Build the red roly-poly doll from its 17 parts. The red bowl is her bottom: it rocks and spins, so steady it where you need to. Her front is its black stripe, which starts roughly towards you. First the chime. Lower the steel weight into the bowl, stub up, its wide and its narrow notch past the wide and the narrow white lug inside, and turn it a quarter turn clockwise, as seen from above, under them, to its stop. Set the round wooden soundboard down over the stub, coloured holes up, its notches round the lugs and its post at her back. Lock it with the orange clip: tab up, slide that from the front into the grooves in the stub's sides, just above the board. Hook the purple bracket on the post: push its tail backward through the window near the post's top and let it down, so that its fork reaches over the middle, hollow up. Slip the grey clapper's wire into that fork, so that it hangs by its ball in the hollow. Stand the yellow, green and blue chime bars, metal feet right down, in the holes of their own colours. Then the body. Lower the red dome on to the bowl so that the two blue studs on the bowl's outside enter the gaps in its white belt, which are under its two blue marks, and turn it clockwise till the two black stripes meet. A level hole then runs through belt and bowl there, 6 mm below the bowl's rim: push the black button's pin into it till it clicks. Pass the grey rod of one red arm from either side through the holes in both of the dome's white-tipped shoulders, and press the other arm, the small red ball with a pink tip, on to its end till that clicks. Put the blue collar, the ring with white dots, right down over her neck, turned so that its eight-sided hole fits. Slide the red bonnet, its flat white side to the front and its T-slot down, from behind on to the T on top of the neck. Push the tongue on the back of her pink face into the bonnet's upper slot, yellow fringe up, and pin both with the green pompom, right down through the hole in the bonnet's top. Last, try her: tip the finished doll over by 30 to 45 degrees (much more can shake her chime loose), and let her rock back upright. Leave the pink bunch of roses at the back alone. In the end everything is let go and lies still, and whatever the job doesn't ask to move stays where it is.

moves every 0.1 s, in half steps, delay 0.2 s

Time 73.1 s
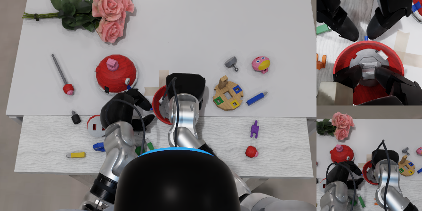C569 R496701329482598493487504599019e522671272 L482700324570569518475501597011e455672257

L502502497
R491498495 L504502497
R491498495 L504502497
R493498496
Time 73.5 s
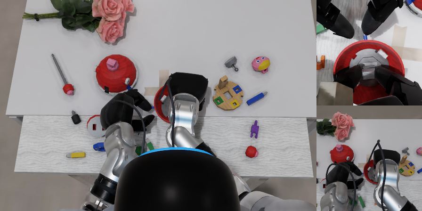C569 R497701329483598494492505600019e522670273 L482700324570569518474501597011e455672257

R495498497
R497498498
hold
hold
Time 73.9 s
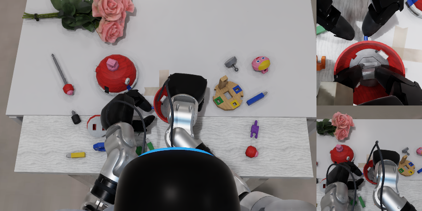C569 R497701329484599495492504600019e522671273 L482700324570569518474501597011e455672257

hold
L498500503500506500500
L496500507500512500500
L499498511501522498500
L501498514501526498500
L503496515499526497500
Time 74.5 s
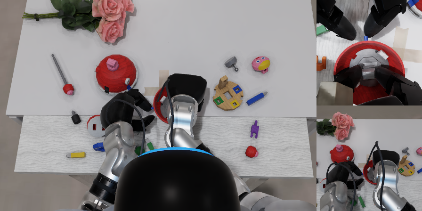C569 R497701328484598494492504600019e522671273 L482701324570570514479501598011e454672258

L503498515499522497500
L504500509499512497500
L509498505
L508496502499498497500
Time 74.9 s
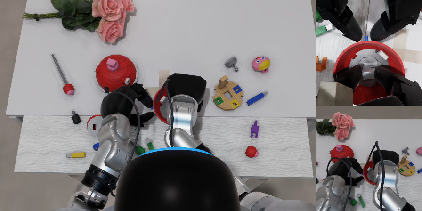C569 R497701328483598494491504600019e521671273 L482700326571570504493501600011e451671261

L507496499499494497500
L506496497500490496500
L505494496502486497500
L504494493501484498500
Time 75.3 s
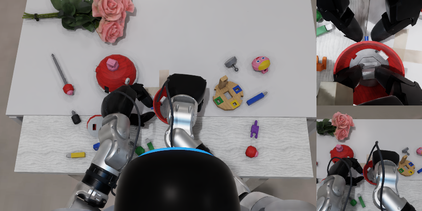C569 R497701328483598494491504600019e521671273 L483701326571570505491502600011e451671261

L504494493501484498500
L504494493503486499500
L506494494503486499500
L504496497501492498500
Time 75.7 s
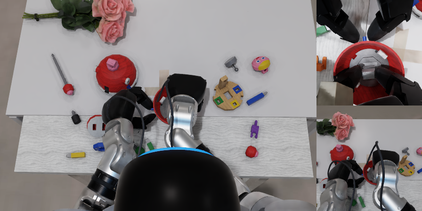C569 R497701328483598494491504600019e521671273 L483701325571569512482501598011e454672259

L503496499
L503496499
L502496501
L502496501
